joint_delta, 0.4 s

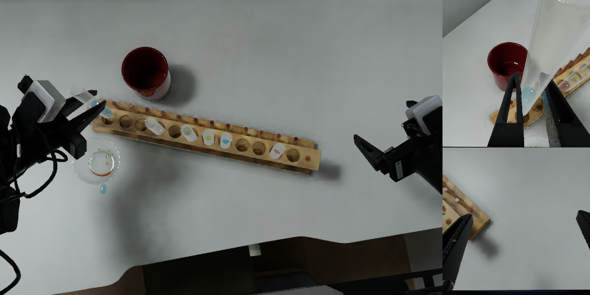R joints 6 84 -23 -25 14 -13, 313 -251 169, 70 33 -63, 42 -91 -1, 94. L joints -2 106 -43 -37 -48 21, 397 187 191, 54 -77 -35, -81 -59 5, 17. Camera 178 23 935, 17 -2 -99, -12 -99 0

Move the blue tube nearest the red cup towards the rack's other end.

R500500500500500500501 L362483778066745322485
